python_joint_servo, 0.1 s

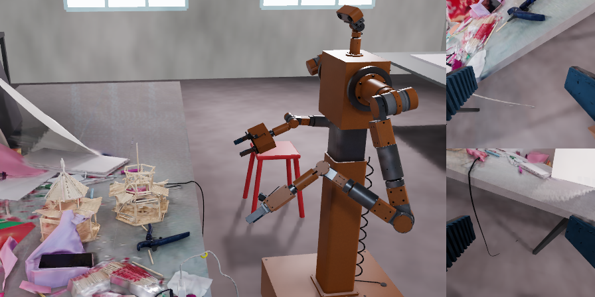R joints 68 -69 -85 -118 14 29 -9, 378 -386 80, 92 2 -38, 14 -95 28, 88. L joints -78 -71 116 -136 17 71 -1, 473 393 114, 81 0 -59, -32 -84 -44, 88. Torso joints 131. Base. Camera 792 1885 920, -14 -93 -34, -99 15 0
right.servo_j([1.186, -1.199, -1.479, -2.064, 0.240, 0.503, -0.153])
right.gripper.move(0.088)
left.servo_j([-1.367, -1.238, 2.028, -2.381, 0.298, 1.247, -0.015])
left.gripper.move(0.088)
torso.move(0.131)
base.move(0.000, 0.000, 0.000)

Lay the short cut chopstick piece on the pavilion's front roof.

base.move(0.010, 0.002, -0.020)
